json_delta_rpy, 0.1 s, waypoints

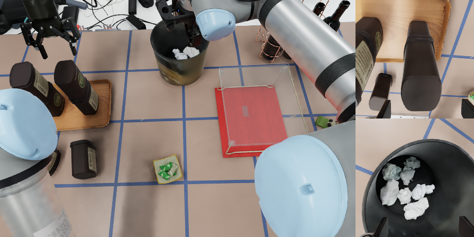R 771 -8 222, 27 13 -96, 86 41 30, 88. L 656 374 262, -49 -5 -87, 10 -99 0, 87. Camera 183 1 804, 42 3 -91, -1 -100 -4

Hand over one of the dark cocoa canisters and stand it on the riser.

{"right": {"position": {"x": -0.1, "y": -0.4, "z": -0.1}, "rotation": {"roll": 0.0, "pitch": 0.1, "yaw": -0.4}}, "left": {"position": {"x": -10.0, "y": 0.1, "z": -15.0}, "rotation": {"roll": 0.4, "pitch": -0.2, "yaw": 0.4}, "grip": 1.00}}
